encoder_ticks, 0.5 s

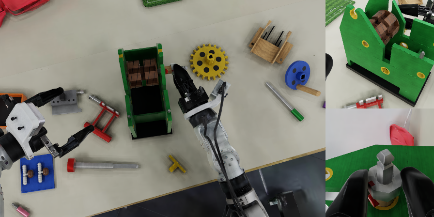R joints -26 2 2 0 90 2 -7, 402 -71 120, 98 19 6, 6 0 -100, 25. L joints -73 86 -54 15 -76 12 -61, 341 151 228, 39 -86 -32, -91 -41 0, 81. Camera 149 32 835, 24 -7 -97, -27 -96 0
1755,2071,2072,2043,3073,2076,1968,25,1217,3032,1429,2223,1180,2183,1353,81

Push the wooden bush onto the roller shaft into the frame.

1759,2073,2070,2043,3068,2068,1972,0,1217,3032,1429,2223,1180,2183,1353,82
